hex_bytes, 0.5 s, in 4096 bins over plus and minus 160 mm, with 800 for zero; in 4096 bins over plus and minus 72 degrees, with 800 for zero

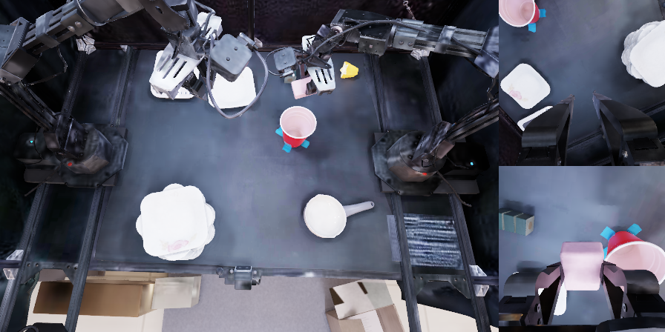R 146 646 473, -15 99 6, 20 9 -98, 35. L -87 448 319, 16 99 -4, -48 4 -88, 20. Camera 805, -1 94 35, 100 1 0

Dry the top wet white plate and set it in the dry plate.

608A5A4279878F5811FFF800800800800800800AEF
